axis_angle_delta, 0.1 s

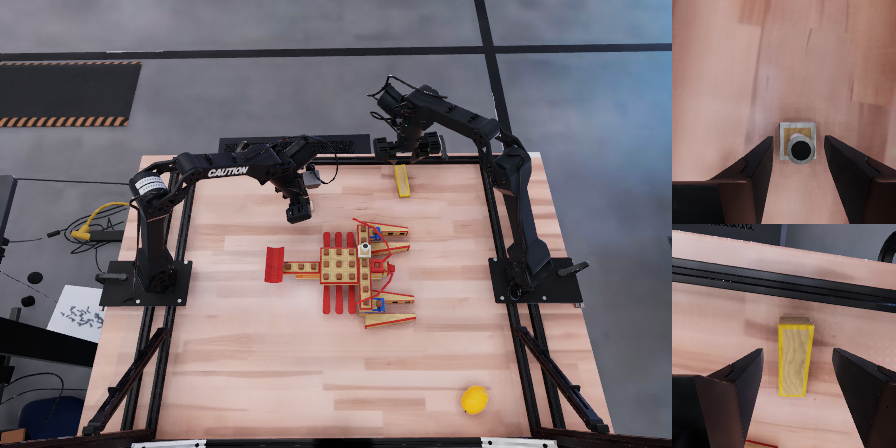R 335 -181 72, 0 0 -100, 13 -99 0, 48. L 222 95 45, 6 -33 -94, -99 -15 -1, 36. Camera -301 15 1024, 42 0 -91, -1 -100 0

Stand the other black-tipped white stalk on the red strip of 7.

right position: 0.0 0.0 0.0; gripper: 4.8
left position: 0.0 0.0 0.0; gripper: 3.2
